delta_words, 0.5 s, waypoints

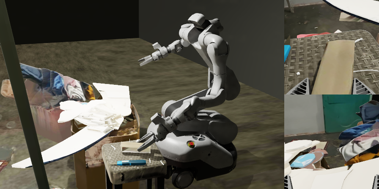R -15 553 2279, -91 40 -10, -11 1 99, 119. L -14 814 1391, -79 61 -7, -8 0 100, 61. Camera 854, 0 34 94, 100 0 0

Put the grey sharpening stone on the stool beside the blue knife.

R right 0 tipaway 0 L down 6 near 1 tipaway 0 open 15
